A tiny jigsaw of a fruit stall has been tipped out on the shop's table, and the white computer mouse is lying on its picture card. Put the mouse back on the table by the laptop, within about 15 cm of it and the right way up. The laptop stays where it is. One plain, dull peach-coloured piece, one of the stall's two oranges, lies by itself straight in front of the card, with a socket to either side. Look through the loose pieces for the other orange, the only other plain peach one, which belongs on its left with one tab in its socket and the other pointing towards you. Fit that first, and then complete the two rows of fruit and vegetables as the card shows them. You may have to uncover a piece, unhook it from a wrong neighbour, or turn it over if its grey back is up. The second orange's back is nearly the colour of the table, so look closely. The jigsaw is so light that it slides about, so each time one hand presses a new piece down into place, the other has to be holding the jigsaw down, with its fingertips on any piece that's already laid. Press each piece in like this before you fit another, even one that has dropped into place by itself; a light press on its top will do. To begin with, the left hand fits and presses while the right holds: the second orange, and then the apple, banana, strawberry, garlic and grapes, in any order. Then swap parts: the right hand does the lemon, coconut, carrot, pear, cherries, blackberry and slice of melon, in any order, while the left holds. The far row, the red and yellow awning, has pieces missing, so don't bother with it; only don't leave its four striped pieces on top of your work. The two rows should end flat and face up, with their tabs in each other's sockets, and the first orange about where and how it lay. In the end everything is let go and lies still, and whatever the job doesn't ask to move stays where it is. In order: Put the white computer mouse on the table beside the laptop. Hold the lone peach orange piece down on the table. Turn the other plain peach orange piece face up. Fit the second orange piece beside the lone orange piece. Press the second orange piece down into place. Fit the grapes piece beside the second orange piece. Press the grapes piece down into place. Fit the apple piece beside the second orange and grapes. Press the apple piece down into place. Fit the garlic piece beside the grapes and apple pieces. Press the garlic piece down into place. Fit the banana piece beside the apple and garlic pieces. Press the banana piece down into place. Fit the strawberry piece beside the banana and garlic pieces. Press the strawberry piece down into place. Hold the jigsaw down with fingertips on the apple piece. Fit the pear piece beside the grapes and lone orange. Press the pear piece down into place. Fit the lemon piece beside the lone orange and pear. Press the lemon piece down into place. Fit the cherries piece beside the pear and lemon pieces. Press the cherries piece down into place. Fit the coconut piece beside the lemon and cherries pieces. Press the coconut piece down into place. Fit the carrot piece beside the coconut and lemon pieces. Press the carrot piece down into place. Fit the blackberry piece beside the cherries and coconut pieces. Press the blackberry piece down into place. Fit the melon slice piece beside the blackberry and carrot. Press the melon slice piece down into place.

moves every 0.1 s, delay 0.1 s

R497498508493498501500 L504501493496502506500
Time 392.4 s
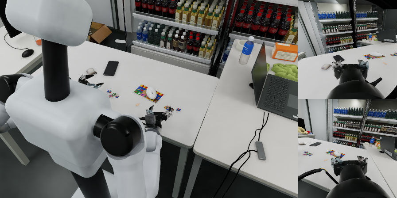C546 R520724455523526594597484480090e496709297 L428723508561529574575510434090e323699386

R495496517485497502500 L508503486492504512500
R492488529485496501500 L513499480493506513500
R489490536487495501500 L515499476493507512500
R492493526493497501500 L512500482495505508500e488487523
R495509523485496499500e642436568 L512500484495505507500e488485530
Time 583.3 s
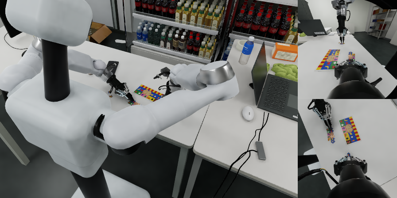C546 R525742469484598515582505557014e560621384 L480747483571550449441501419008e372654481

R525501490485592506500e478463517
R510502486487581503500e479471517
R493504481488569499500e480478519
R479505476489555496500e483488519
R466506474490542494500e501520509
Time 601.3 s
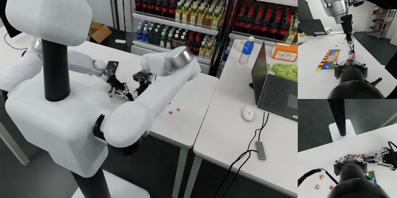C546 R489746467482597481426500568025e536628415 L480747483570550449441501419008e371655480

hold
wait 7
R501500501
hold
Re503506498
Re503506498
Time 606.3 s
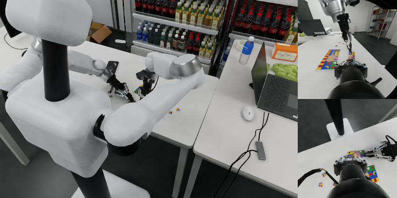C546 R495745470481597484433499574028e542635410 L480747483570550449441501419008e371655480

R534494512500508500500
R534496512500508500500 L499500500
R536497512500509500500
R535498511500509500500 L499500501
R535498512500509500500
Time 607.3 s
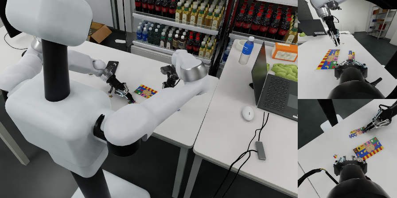C546 R525744479477597489455500589030e546638406 L480747483570550449441500419008e370655480

R512499506500506500500
R508498505500505501500
R507498505500504501500 Le498505499
R506499505 Le498505499
R506500505
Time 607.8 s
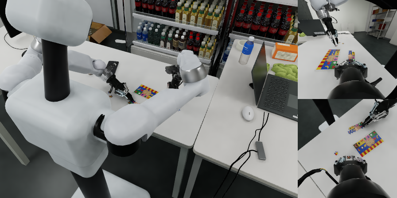C546 R531745480476597490463501593030e546640406 L480747483570550449441501419008e370656480

R503499504
R500499503e498495502
R498499503e498495503
R501499502
R501497503
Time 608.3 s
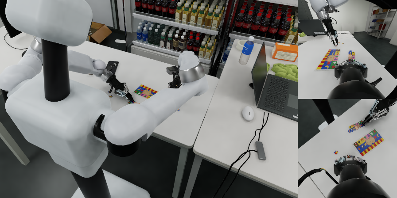C546 R532746480476596490463501593030e545640407 L480747483570550449441500419008e370656480

R500497503
R499497502
R499497502
R500498502
hold
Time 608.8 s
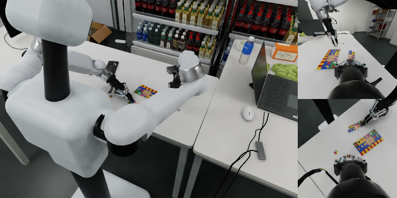C546 R532746481476597490463500593030e545640408 L480747483570550449441500419008e370656480

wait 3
R500502500
R500505500
R500506500
R500506498
R501504499
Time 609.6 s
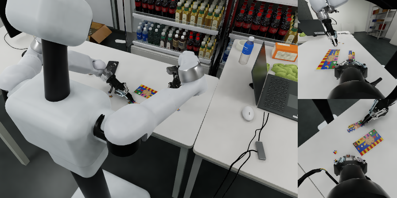C546 R532747481476597491463500593030e544641408 L480747483570550449441500419008e370656480

R501502499
R501502499
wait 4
R500501499500501500491
R500501499500501500491
R500501499500500500493
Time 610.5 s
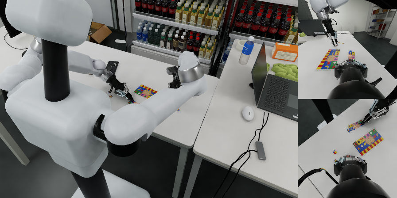C546 R532747482476597491463499593026e544641408 L480747483570550449441500419008e370656480

hold
hold
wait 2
R501496499
R501491499
R494489499500508499500
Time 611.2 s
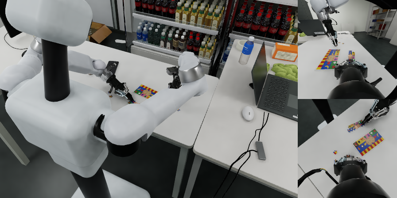C546 R532747481476597490463500593023e545640407 L480747483570550449441500419008e370656480

R487488499501516498500
R477491494501518499500
R471492490501518499500
R468494488501517500500
R468495488501517500500
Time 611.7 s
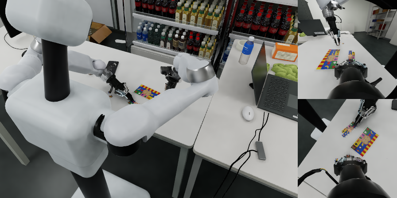C546 R524744478478597498493501600023e552634400 L480747483570550449441500419008e370656480

R469496489501517500500
R467495490501517501500
R467495490501517501500
R468496490501517501500
R468497490501517502500
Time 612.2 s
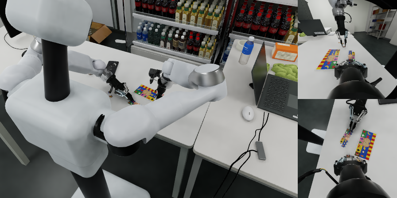C546 R511744472480598506527500596023e557632392 L480747483570550449441500419008e370656480

R469499489501517502500
R479498493501510502500
R481498495501508502500e498489502
R484498497501511501500e493473509
R486500494501509499500
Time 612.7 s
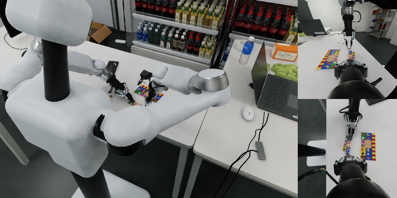C546 R499744468479597513550500587023e559633389 L480747483570550449441500419008e370656480

R491500495501506499500
R492501496500507501500
R492500498500509501500e494486506
R493500498501509500500e494486506
R494499499501507500500
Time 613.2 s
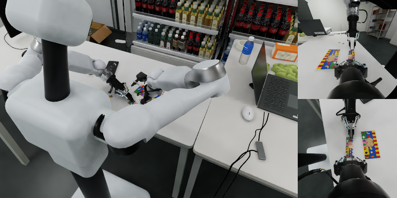C546 R494745466480597516563500577023e557626392 L480747483570550449441500419008e370656480

R495501499500504501500
R495501500
R497500501e489482511
R498500502e485476514
R503500502
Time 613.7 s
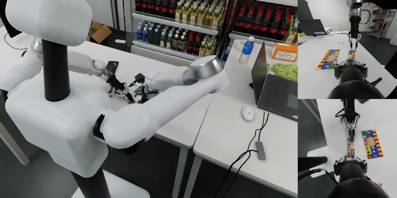C546 R492746465480596517567501574023e555623394 L480747483570550449441500419008e370656480

R502499502
R500498503
R500498503
R500498503
R501499502
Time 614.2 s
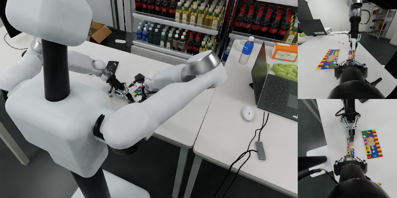C546 R492747465480596517567500574023e553619396 L480747483570550449441500419008e370656480

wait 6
R500500501
Re489485509
Re485480511
R503500500500500498500
hold
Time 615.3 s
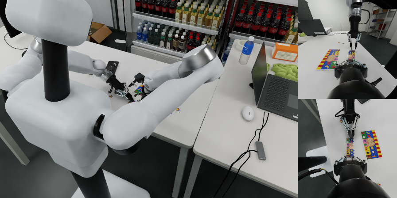C546 R492746465481597518567500574023e550615398 L480747483570550449441500419008e370656480

R498500500e484482510
R499500500500501501500e480478513
R504500500
R503500500500502499500
hold
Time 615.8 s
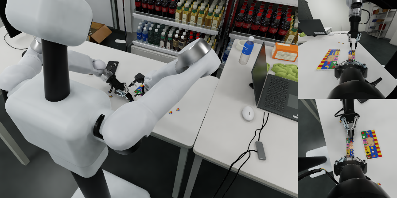C546 R492747465481597518568500573023e546611401 L480747483570550449441500419008e370656480

R499500501e485486509
Re485486509
R503500501
hold
hold
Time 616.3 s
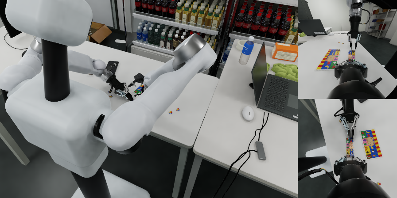C546 R492747465481597518568500573023e543608403 L480747483570550449441500419008e370656480

hold
hold
hold
hold
hold
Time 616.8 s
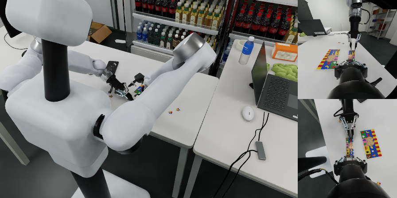C546 R492747465482597518569500573023e542608403 L480747483570550449441500419008e370656480

hold
R500500500500501500506
R500500500500501500506
hold
hold
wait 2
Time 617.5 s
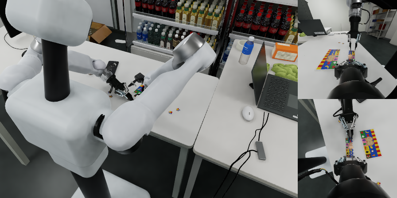C546 R493747466482597518569499572028e542607403 L480747483570550449441500419008e370656480

hold
R499496500
R499492500
R499496499500499500479
R498502498500499501479
R499504498500499500486
R500504499e495498504
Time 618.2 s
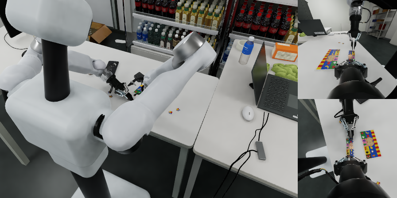C546 R492745465481597518569500573006e542606403 L480747483570550449441500419008e370656480

R501504500e494498505
R501505500
R502504500
R501504498
R501503499
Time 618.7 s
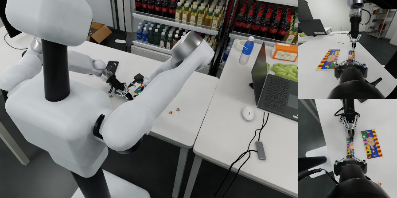C546 R492747465482597518568499573003e541607404 L480747483570550449441500419008e370656480

R501502499
R501502498
R500502498
R501502499
R501502499
R500502498
R500502498
R500502498
R500502498
R500502498
R500502498
R500502498499500500505
R500501499500499500500
R499501499500497500500
R499501498500496499500
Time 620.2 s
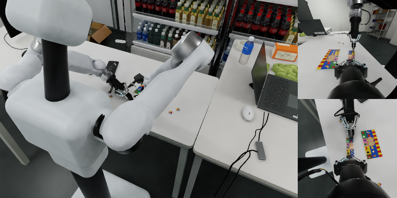C546 R492747465481596519568499574003e541607404 L480747483570550449441500419008e370656480

R498502497500496499500
R499502497
R500502497
R500502497
R500502497
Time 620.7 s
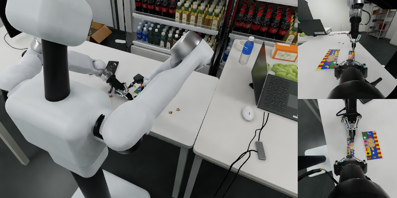C546 R492747465481596519565498576003e540606404 L480747483570550449441500419008e370656480

R500502497
R500502497
R500502497
R500502497
R500502497
R500501497
R500501497
R500502497
R500502497
R500502497
R500502497
R500501497500498499500
R499501498500495499500
R499501496500494499500
R498501495501495499500
R499501497501497499500
R500501499e504504498
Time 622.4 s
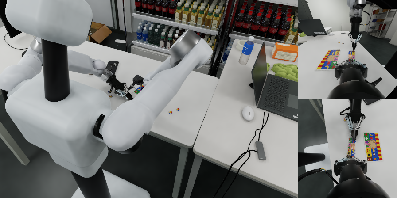C546 R491747465481596519559496580003e540606405 L480747483570550449441500419008e370656480

Re505504498
hold
hold
hold
R500495503
R500489507502500500500
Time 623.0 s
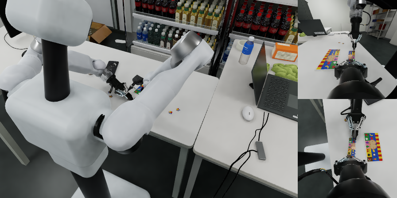C546 R491747464481597518559496581003e540606404 L480747483570550449441500419008e370656480

R500490507
R499494505
R499497503
R499497503
R499497503
R499497503
R499498502
R499498501
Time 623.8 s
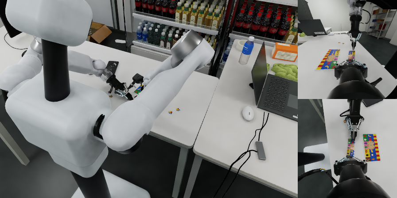C546 R492745466482596520559495581003e540605404 L480747483570550449441500419008e370656480

hold
hold
hold
hold
R505492497502500504540
R511484495504499509540
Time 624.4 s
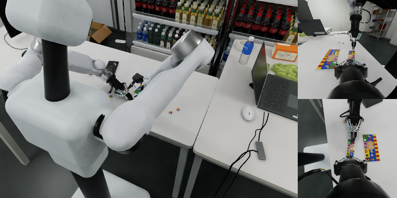C546 R491744466480596521558495581009e542605402 L480747483570550449441500419008e370656480

R522480490504500510540 L501497501
R527480486503501509526 L502494501
R522485489502501506515 L502493501
R517489492503500507506e520504471 L502489501
R514489492504499509500e522509469 L503485500
